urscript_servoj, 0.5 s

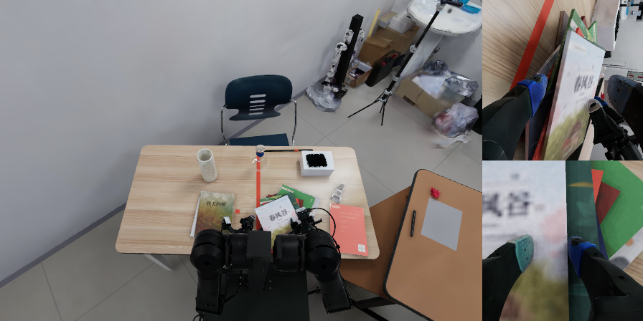R joints -30 22 1 100 11 16 -16, 238 -166 80, 72 28 -64, 38 -92 3, 31. L joints 31 -2 9 94 -71 -10 20, 216 32 92, 77 -50 -39, 25 -32 91, 56. Camera -174 41 1218, 53 3 -85, 3 -100 -2
servoj([-0.5230, 0.3787, 0.0163, 1.7470, 0.1878, 0.2879, -0.2828]) # right
rq_move(172) # right
servoj([0.5496, -0.0395, 0.1519, 1.6490, -1.2422, -0.1813, 0.3433]) # left
rq_move(104) # left

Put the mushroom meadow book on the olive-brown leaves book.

servoj([-0.5398, 0.3803, 0.0201, 1.7811, 0.1959, 0.2936, -0.3193]) # right
servoj([0.5220, -0.0573, 0.2291, 1.6046, -1.2602, -0.1817, 0.2474]) # left
rq_move(91) # left
